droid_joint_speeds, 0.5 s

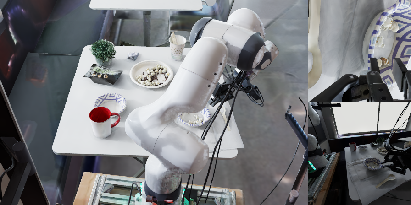R joints -31 44 1 -92 21 93 -69, 475 -169 72, -37 64 -68, -35 58 74, 23. Camera -565 -30 1063, 71 8 -70, 13 -99 1

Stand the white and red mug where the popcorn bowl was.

[0.15, -0.53, 0.01, -0.61, 0.00, 0.36, 0.09, 0.73]
